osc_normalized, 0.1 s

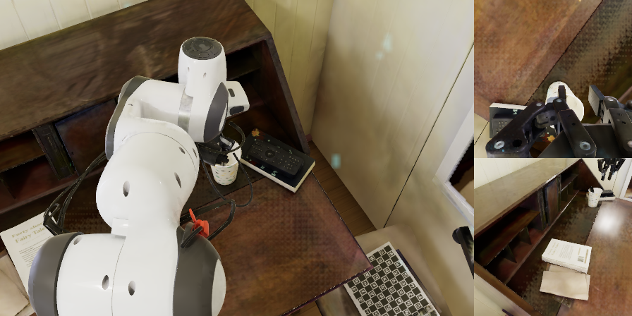R 506 -300 204, 4 2 -100, 78 62 5, 30. Camera -135 -68 1198, 50 -25 -83, -44 -90 0

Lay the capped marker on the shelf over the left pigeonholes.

[0.037, -0.047, -0.022, -0.006, -0.005, -0.046, 0.28]
